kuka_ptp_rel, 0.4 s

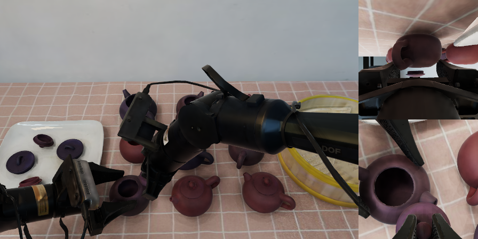R joints 47 117 -85 12 34 -35, 323 92 93, 23 43 -87, 95 -30 10, 12. L joints 8 117 -31 77 -67 -10, 307 145 53, 39 -83 -40, 91 42 2, 64. Camera 17 33 554, 69 1 -73, 0 -100 -1

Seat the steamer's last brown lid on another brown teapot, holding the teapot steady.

R: PTP_REL {A1 0.40, A2 0.29, A3 0.03, A4 -0.26, A5 -0.42, A6 0.52}
R: GRIP(6.8)
L: PTP_REL {A1 -0.02, A2 0.12, A3 -0.11, A4 0.11, A5 0.10, A6 -0.29}
L: GRIP(63.7)
